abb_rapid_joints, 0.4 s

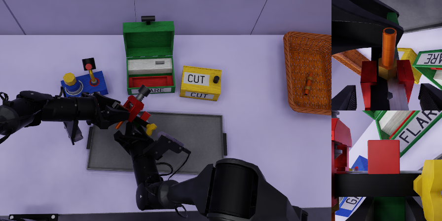R joints 75 124 -54 72 -59 24, 276 51 81, 89 25 -38, -13 -65 -75, 26. L joints -10 98 -43 -81 50 -89, 298 87 146, 18 -84 -50, 72 46 -51, 56. Camera -4 -6 855, 39 -4 -92, -1 -100 4
T_ROB_R: MoveAbsJ [75.4,123.6,-53.6,72.3,-58.8,24.5], vmax, fine, tool0;
T_ROB_R: g_MoveTo 26.1;
T_ROB_L: MoveAbsJ [-9.6,98.0,-43.0,-80.8,50.0,-89.0], vmax, fine, tool0;
T_ROB_L: g_MoveTo 56.0;

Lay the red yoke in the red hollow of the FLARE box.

T_ROB_R: g_MoveTo 0.6;
T_ROB_L: MoveAbsJ [-10.5,99.1,-41.8,-82.8,49.5,-87.0], vmax, fine, tool0;
T_ROB_L: g_MoveTo 57.2;
